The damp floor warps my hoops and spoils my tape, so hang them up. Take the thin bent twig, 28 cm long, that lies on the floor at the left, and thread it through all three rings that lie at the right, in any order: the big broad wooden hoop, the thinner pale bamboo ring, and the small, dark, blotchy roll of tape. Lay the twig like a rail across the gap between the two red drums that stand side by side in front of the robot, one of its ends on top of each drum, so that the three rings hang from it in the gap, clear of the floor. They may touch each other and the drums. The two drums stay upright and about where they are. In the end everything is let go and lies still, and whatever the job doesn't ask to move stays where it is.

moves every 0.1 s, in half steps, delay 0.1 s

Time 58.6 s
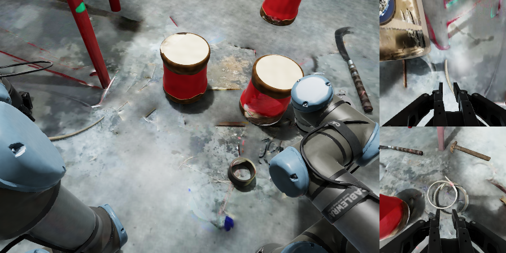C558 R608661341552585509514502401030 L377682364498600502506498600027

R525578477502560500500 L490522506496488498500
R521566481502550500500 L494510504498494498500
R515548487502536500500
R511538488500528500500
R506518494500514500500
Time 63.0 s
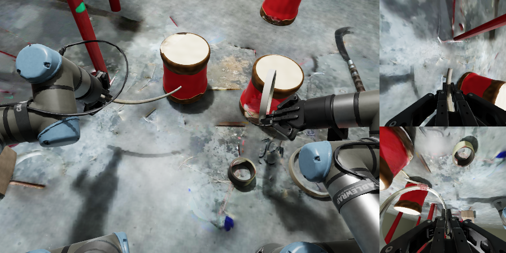C558 R558637347430564531469512406008 L453653376514587548531450581013

R454466508511498527493 L635420521526520497490
R478484503503500512493 L635420521526520497490
R490494500 L631426522526520497490
L611436517522518499490
L595446515518514499490
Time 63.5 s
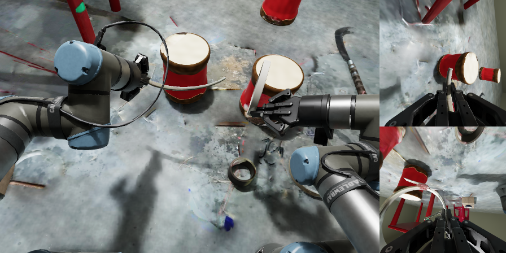C558 R552633348423555533468512406008 L481637380524576561540435565013

L568460511512510499490
L554470509510508498490
L526484505506504500490
L512494503
hold
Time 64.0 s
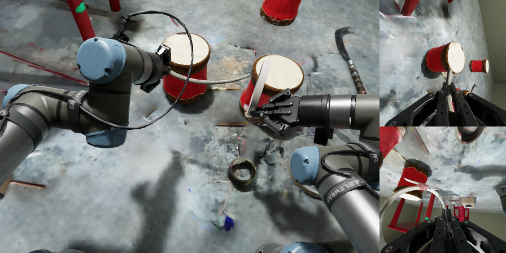C558 R552632348423555533468512406008 L494629382529570566544430556013

hold
hold
R480506503
R460514504
R428528507
R414534508502500500493
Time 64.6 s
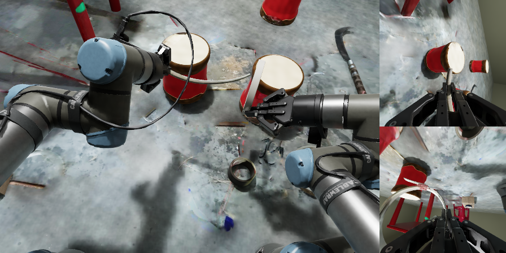C558 R545634349423555533468512406008 L494630382529570565544430556013

R403536509
R407534512
R411532512
R417532514
R423530514
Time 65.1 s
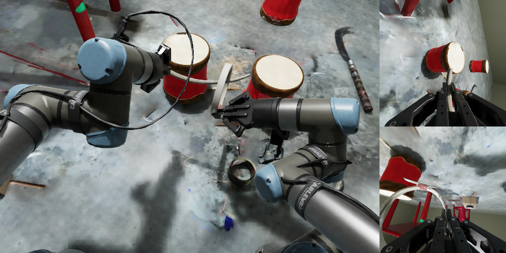C558 R526640352423554533468513406008 L494630382529570565544430556013

R427528517
R429526517
R431524519
R433524517
R433522517
